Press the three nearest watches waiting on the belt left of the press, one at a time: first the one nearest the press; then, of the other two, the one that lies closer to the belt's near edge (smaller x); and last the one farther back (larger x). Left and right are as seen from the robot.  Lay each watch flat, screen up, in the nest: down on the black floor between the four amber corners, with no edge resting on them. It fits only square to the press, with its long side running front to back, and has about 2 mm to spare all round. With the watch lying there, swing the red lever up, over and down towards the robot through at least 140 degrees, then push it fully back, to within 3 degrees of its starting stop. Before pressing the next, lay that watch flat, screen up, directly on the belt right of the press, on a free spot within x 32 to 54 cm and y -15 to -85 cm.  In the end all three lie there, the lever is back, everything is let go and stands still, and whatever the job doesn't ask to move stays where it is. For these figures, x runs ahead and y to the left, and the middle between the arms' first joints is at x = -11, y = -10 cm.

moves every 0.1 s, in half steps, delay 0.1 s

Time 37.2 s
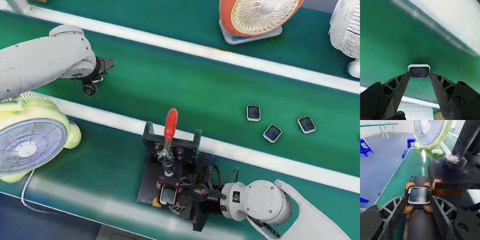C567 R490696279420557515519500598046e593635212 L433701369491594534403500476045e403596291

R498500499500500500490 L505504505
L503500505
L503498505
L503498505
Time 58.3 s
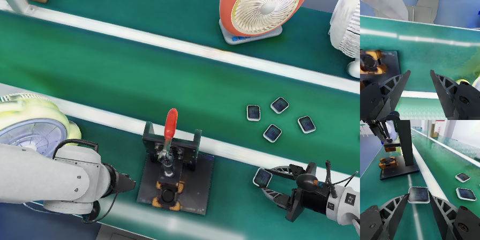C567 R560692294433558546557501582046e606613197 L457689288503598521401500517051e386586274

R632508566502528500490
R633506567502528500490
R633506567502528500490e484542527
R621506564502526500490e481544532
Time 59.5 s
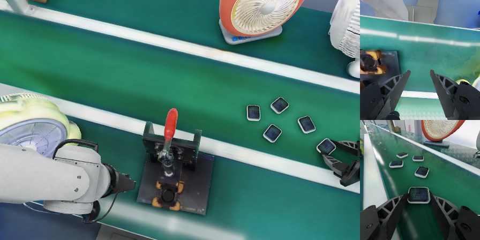C567 R600702314449558563578500563062e600627211 L457689288503598521401500517051e386586274

hold
hold
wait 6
R504480493
R509460487
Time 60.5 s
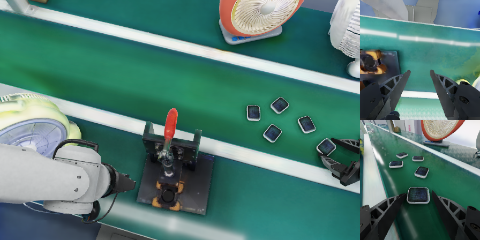C567 R600701313448558563578500563063e601625210 L457689288503598521401500517051e386586274

R520436481
R521424476
R517434477
R512450481
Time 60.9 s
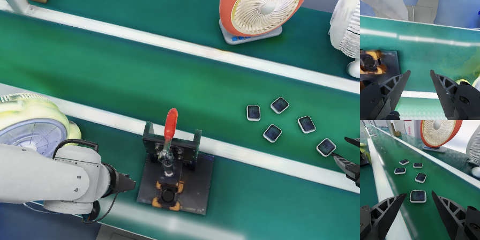C567 R604688310449557564578500563063e604619204 L457689288503598521401500517051e386586274

R503474489
R503490495
hold
hold
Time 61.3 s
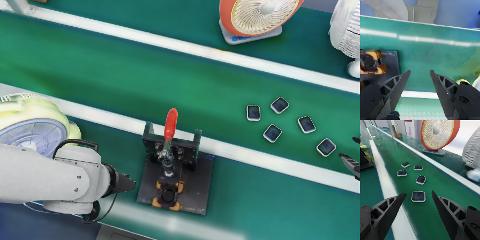C567 R605685308449558564578500563063e606615201 L457689288503598521401500517051e386586274

hold
hold
hold
hold
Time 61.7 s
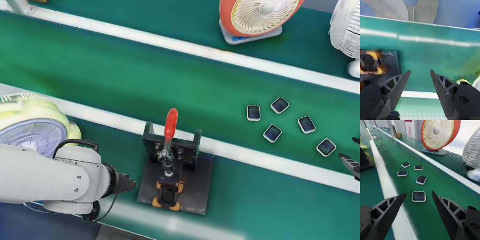C567 R605685308448558563578500563063e606615201 L457689288503598521401500517051e386586274

hold
hold
hold
hold
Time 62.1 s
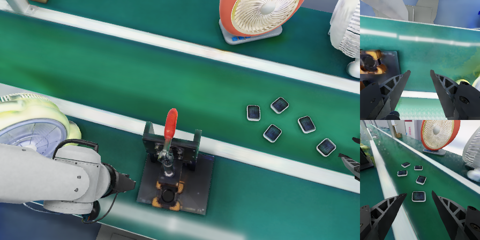C567 R605685308448558563578500563063e606615201 L457689288503598521401500517051e386586274

hold
hold
hold
hold
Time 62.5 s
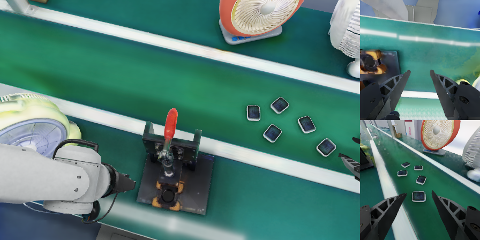C567 R605685308448558563578500563063e606615201 L457689288503598521401500517051e386586274

done
